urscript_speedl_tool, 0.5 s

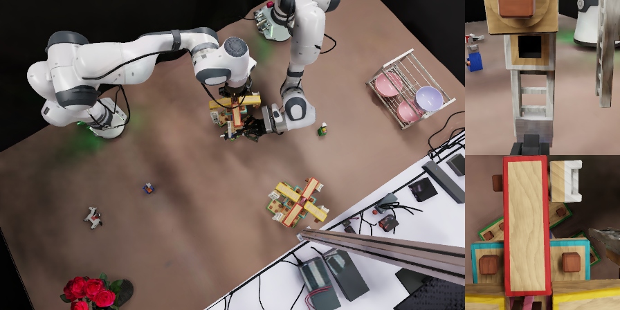R 5 1042 489, 0 100 0, 99 0 10, 6. L 26 1205 389, -95 27 -14, -13 4 99, 13. Camera 1329, 0 97 23, 100 0 0

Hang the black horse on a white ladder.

speedl(in_tool([0.000, -0.001, 0.000, 0.00, 0.00, 0.00]), a=5) # right
rq_move(255) # right
speedl(in_tool([-0.014, 0.001, 0.004, 0.00, 0.00, 0.00]), a=5) # left
rq_move(255) # left
